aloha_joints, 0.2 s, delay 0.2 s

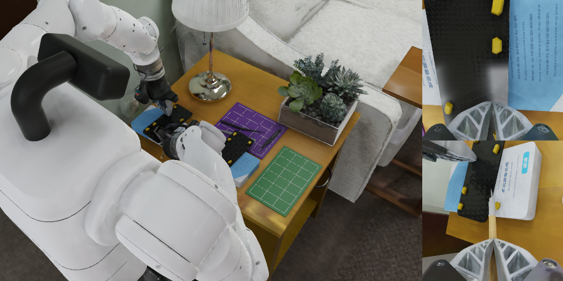R joints -69 -84 37 -80 82 36 -29, 377 198 74, 26 64 -72, 18 -77 -62, 7. L joints 8 -63 72 -40 40 -39 26, 510 310 43, 7 -21 -98, 4 98 -21, 0. Camera -199 -396 1089, 51 38 -77, 60 -80 0
[0.136, -1.102, 1.252, -0.694, 0.697, -0.672, 0.447, 0.00, -1.209, -1.462, 0.637, -1.394, 1.425, 0.628, -0.501, 0.07]

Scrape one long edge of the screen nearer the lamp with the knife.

[0.136, -1.102, 1.252, -0.694, 0.697, -0.672, 0.447, 0.00, -1.017, -1.610, 0.641, -1.062, 1.406, 0.641, -0.363, 0.00]
